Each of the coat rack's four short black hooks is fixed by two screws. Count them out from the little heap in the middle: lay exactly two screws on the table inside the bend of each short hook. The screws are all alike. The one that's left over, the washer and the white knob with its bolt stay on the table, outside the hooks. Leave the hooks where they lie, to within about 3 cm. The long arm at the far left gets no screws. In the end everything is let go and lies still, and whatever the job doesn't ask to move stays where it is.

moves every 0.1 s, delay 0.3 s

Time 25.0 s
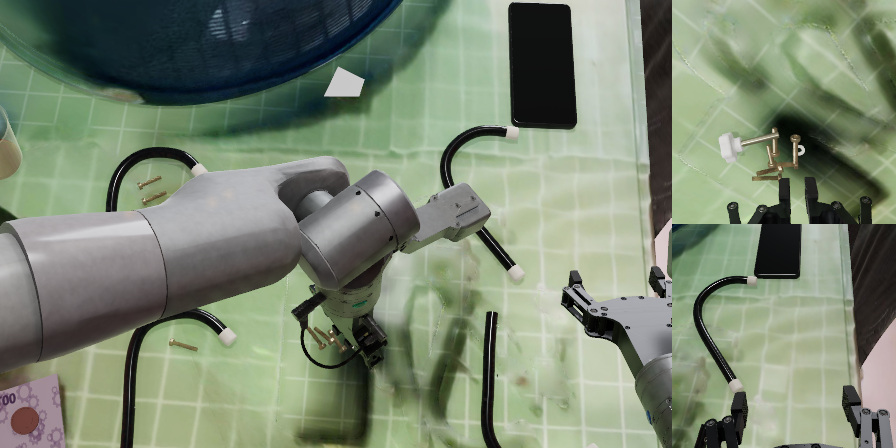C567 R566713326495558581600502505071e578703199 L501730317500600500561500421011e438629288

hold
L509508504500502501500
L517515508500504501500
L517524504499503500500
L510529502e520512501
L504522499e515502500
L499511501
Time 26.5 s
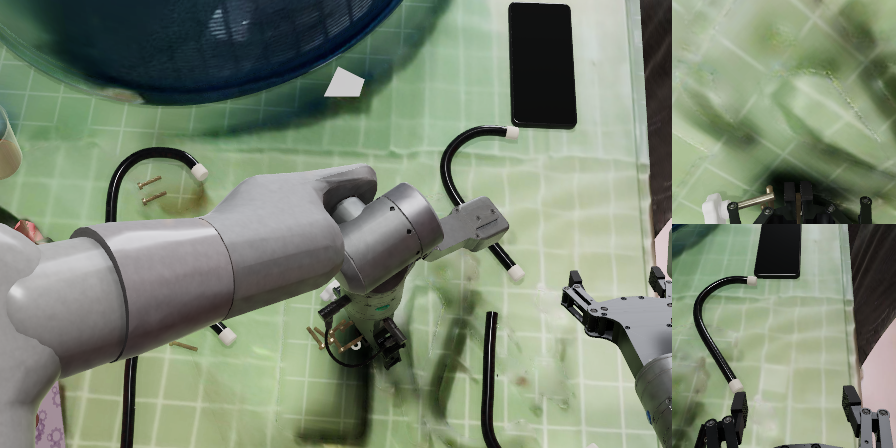C567 R566713326495558581600502505071e578703199 L506741320499600500558501419003e449632289

L499483499
L497479499
L490477495
L484477490e484473495
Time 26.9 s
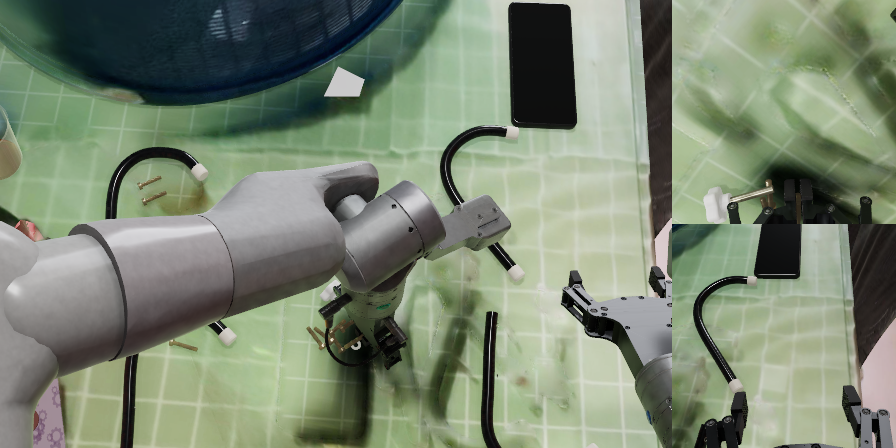C567 R566713326495558581600502505071e578703199 L506738320499600500558500419003e447629288

L489486494e490481496
L495495500
hold
hold
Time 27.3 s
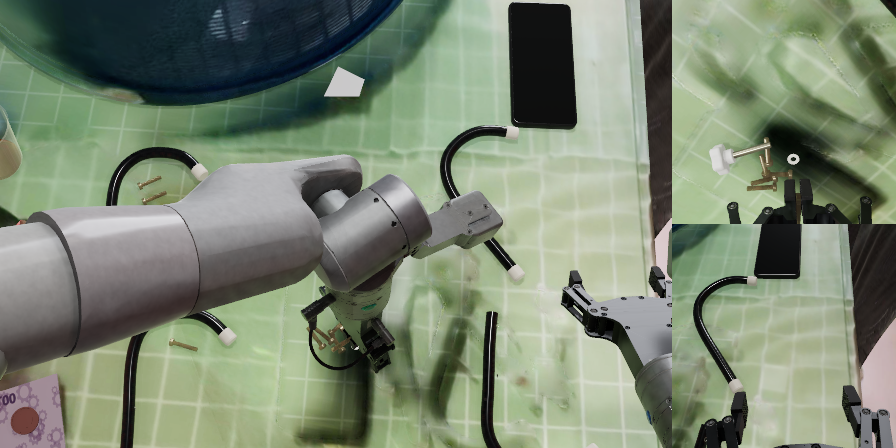C567 R566713326495558581600502505071e578703199 L502729317499600500558500419003e443623287

hold
L490500499
L480500498501500498497
L464499497502499497497
L453499495502499496497
Re508497500 L447499494502499496497
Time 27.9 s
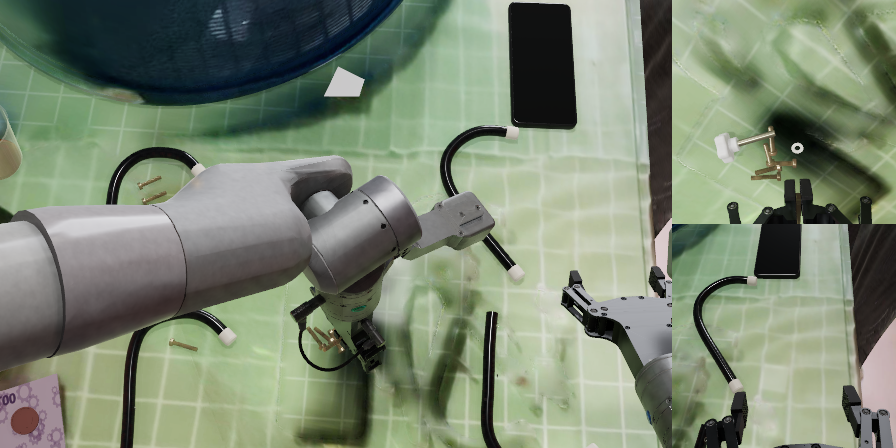C567 R566713326495558581600502505071e578703199 L498730317500600501558501418003e438621286

Re510497500 L447499493502499496497
L447499493502500496497
L447500493503500496497
L454511494502499497497e453517472
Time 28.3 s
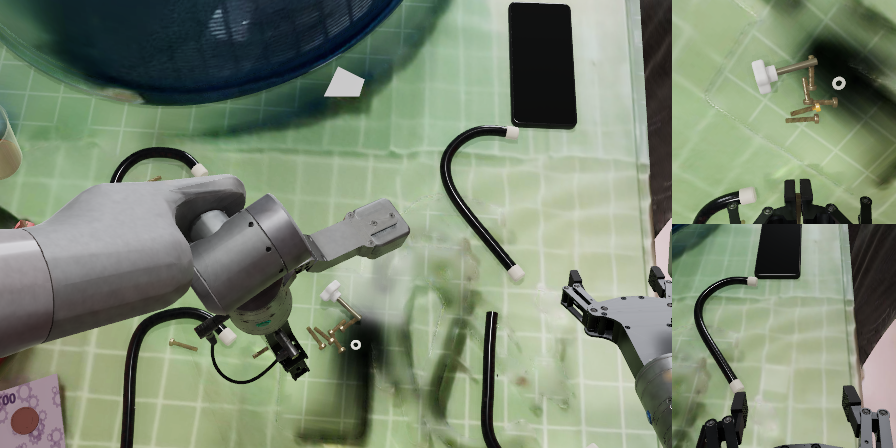C567 R567712326495558581600502505071e580703199 L478730314506600505558501419003e419619279

L462522494501499497497e463526477
R489501499496497498460e510498510 L481525493
R478501499492494496460e511499521 L494521496
R463498500488488493461 L499512499500500500514
